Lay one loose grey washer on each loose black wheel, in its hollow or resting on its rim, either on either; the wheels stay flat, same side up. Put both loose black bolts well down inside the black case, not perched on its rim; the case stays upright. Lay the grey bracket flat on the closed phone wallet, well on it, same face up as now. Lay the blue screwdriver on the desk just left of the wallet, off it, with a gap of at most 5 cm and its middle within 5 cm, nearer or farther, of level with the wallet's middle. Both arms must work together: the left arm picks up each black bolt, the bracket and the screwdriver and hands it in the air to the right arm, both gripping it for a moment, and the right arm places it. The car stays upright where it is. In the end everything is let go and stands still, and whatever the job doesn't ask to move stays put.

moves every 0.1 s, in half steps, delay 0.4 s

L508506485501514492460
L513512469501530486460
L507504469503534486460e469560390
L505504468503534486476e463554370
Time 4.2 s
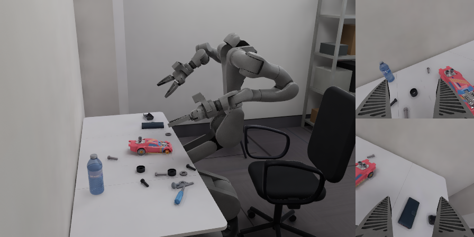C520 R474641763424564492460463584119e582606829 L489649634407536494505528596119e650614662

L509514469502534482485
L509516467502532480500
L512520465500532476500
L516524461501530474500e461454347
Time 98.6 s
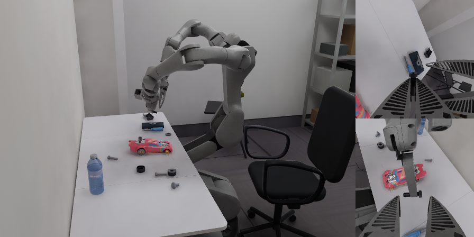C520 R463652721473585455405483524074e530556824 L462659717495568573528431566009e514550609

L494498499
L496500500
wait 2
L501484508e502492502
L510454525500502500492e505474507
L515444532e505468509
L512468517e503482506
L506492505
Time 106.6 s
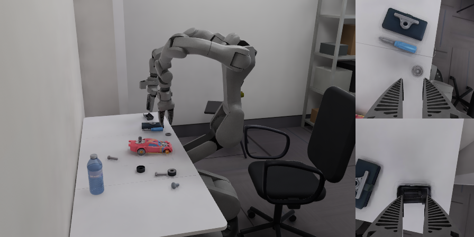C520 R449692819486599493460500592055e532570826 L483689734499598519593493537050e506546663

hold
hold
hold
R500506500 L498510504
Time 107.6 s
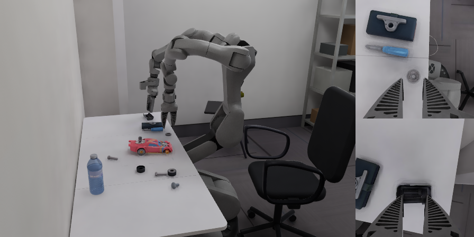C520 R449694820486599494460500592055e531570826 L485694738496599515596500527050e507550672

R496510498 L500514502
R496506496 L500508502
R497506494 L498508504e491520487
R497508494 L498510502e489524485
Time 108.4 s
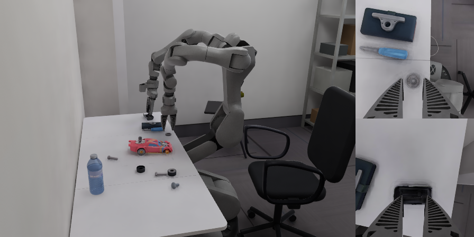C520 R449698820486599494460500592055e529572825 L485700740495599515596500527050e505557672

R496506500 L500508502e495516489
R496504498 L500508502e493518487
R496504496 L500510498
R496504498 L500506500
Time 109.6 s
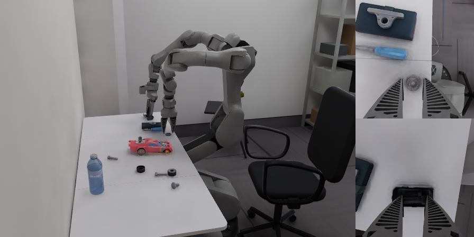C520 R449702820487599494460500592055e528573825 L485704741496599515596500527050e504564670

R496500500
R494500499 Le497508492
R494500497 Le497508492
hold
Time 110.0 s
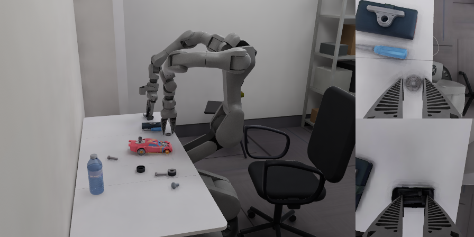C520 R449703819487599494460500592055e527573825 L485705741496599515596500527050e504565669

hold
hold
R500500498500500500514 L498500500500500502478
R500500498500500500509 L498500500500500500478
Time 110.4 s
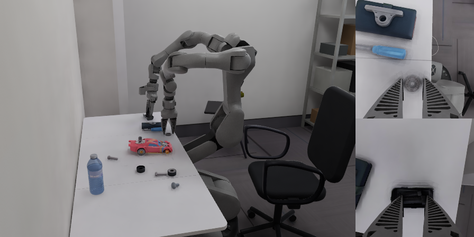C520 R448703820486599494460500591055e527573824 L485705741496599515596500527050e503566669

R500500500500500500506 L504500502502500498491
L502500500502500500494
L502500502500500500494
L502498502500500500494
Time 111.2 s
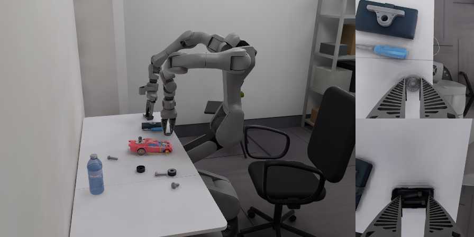C520 R448703819486599493460500591063e527573825 L484705741495599515596501527034e503566668

R506474505 L499472494
R508472505 L498470496
R506470505 L498468496
R506468505 L498470496
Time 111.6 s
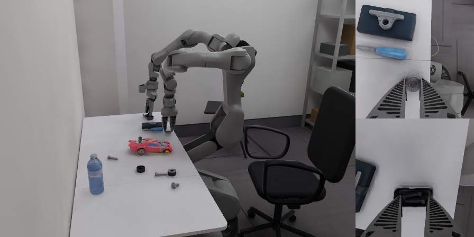C520 R448699819486599493460500591063e529572825 L485701740495599515596500527034e503564667

R506470505 L498470498
R506470505 L498468498
R506470505 L498468496
R506476503 L496476496
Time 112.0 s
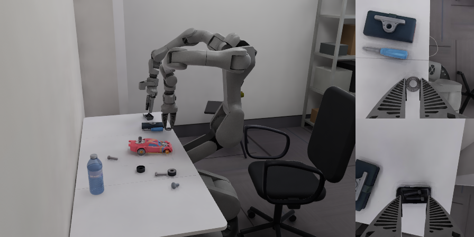C520 R448693819486599493460500591063e530570826 L485696740495599516596500527034e503560666

R506478503 L496476496
R508474505 L500472498
R508470505 L500470498
R506470505 L498470498
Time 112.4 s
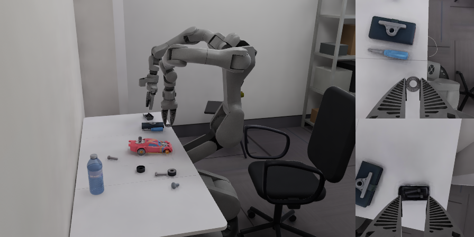C520 R448687819485599493460500591063e532568827 L485690740495599515596500527034e503556665

R506470505 L498468496
R506470505 L498468496
R506470503 L498468496e512464503
R506478503 L498476498e512468505
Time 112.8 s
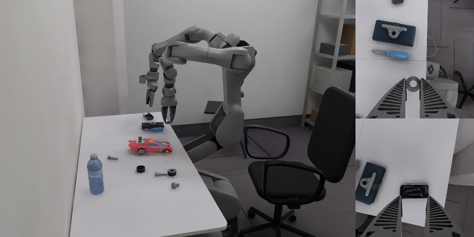C520 R449683819486599493459500591063e533567827 L485685740495599516596500527034e504553664

R504490504 L498486502
R506500505 L500498500
R506502505
R505502507
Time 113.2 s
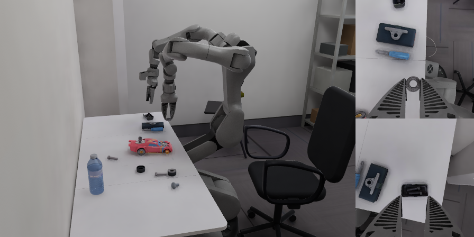C520 R449676820485599493459500591063e535565827 L485679739495599515596500527034e505548663

R505502507
R506502505
R504500502
hold
hold
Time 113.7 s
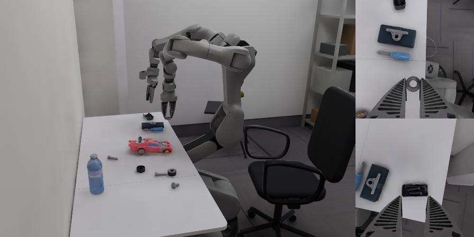C520 R449675819485599493459500591063e535565827 L485678740495599515596501527034e506547664

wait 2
L483502484500498502500e499496492
L437506443497490506500e497490470
L375508381497482510500e496482441
L333506320497474514500e499472413
L322496267497470514500e507464392
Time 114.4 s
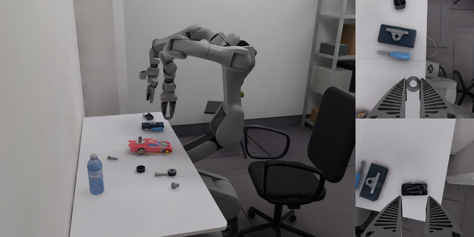C520 R450675820486599494460500591063e535565828 L484678739495599515596501527034e506546663

L340484227497470512500e519462375
L382478209499470508500e532466362
L439480210504472502500e546472360
L492488234506474497500e556480367
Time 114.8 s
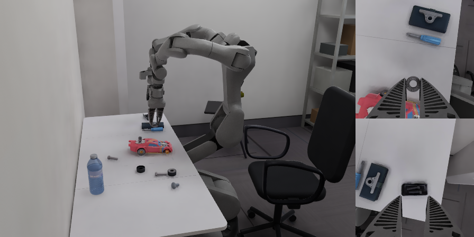C520 R450675820486599494460500591063e535565828 L460681710488599511591507540034e506543651

L536496279509480495500e562488380
L561504329511484493500e560496400
L561506390511490493500e550502427
L538502440509494495500e533504455
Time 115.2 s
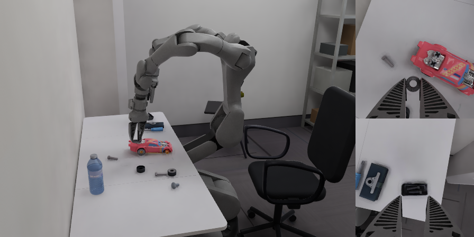C520 R450675820486599494460500591063e535565828 L442681658484598506583510555034e510538628

L514500479e514502481
L499500492
L496500496
L498500496
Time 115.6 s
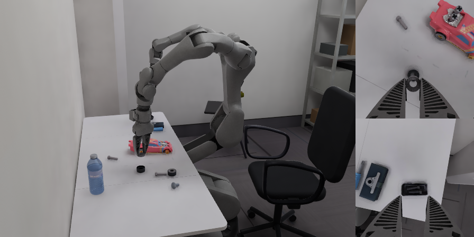C520 R450675820486599494460500591063e535565828 L454682619490599511576501565034e522537608

L498500496
L498500496
hold
hold
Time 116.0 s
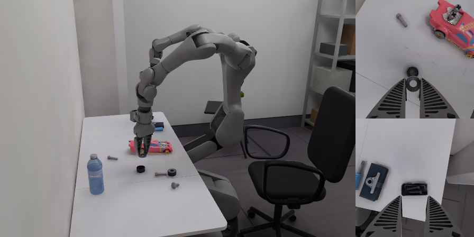C520 R450675820486599494460500591063e535565828 L455682618490599512576499565034e523537606

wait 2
L493524507
L487546513
L493538513
L497534514
L490534517
L492536515
L497526512
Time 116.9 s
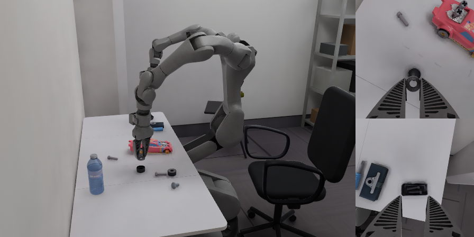C520 R450675820486599494460500591063e535565828 L454687618490599512576500565034e520540607

L497522510
L497520508
L499518506
L499514506
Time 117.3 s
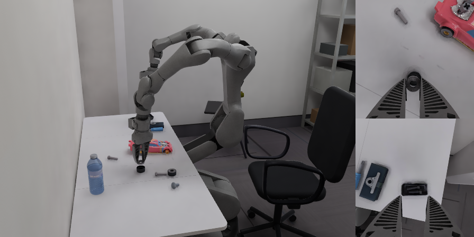C520 R450675820486599494460500591063e535565828 L452693620490599512576500565034e517545608

L499510506
L497508506
L497510506
L497506508
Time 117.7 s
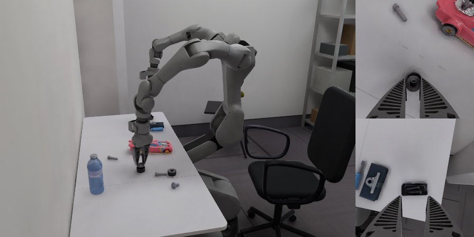C520 R450675820486599494460500591063e535565828 L452697620490599512576500565034e516547609

L499506506
L497506506
L497506506
L497502506
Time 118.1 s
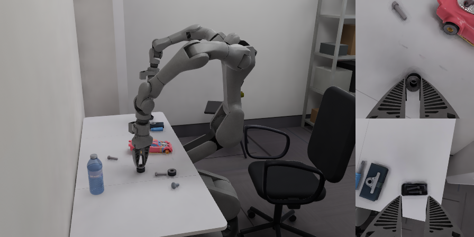C520 R450675820486599494460500591063e535565828 L452699620490599512576500565034e515549609

L497500506
L499500506
L499500506
L499500506
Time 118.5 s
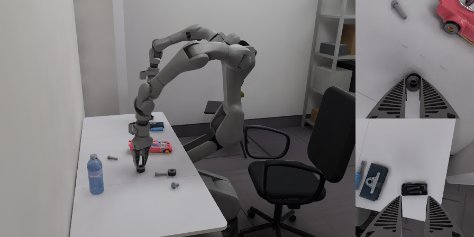C520 R450675820486599494460500591063e535565828 L452700620490599512576500565034e515549609

L499500506
L500500504
hold
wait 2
L500500502500500500517
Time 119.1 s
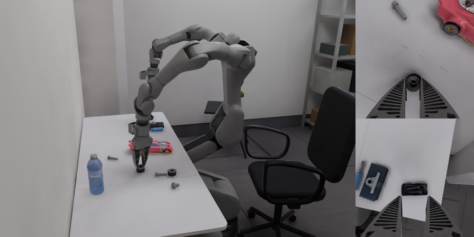C520 R450675820486599494460500591063e535565828 L452700621490599512576500565034e515549609

L500500502498500500517
L500500500498500500511
hold
hold
hold
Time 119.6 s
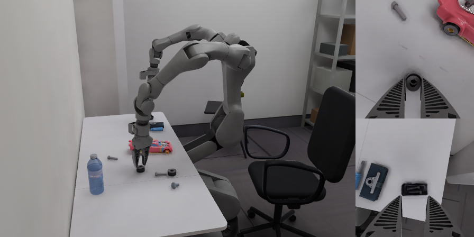C520 R450675820486599494460500591063e535565828 L452700621490599512576500565043e515549609

hold
L500478498
L500456500
L500422500
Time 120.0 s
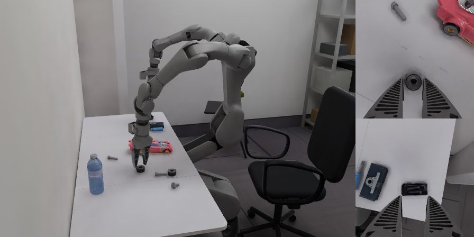C520 R450675820486599494460500591063e535565828 L452700621490599512576500565049e515548610

L500398500
L496430502
L494472499
hold
hold
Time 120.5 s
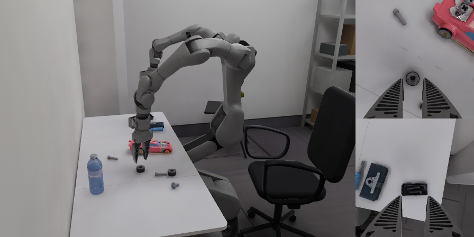C520 R450675820486599494460500591063e535565828 L453689621490599511576500565049e517543609

hold
hold
hold
hold
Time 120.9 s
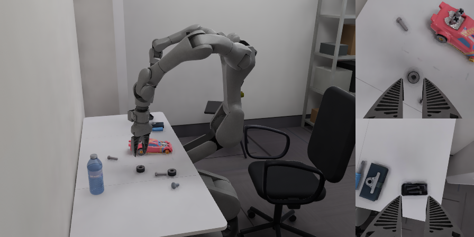C520 R450675820486599494460500591063e535565828 L452683622490599511576501565049e520538609

hold
hold
hold
hold
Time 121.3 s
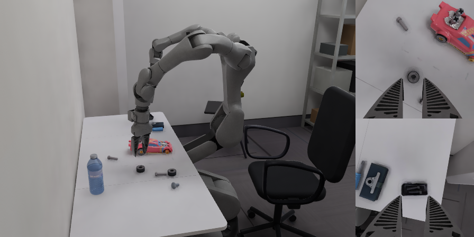C520 R450675820486599494460500591063e535565828 L452683621490599511576500565049e520538609

hold
hold
hold
hold
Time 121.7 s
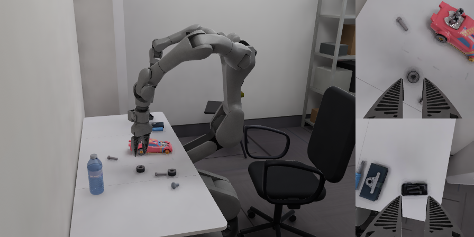C520 R450675820486599494460500591063e535565828 L452683621490599511576500565049e520538609

done
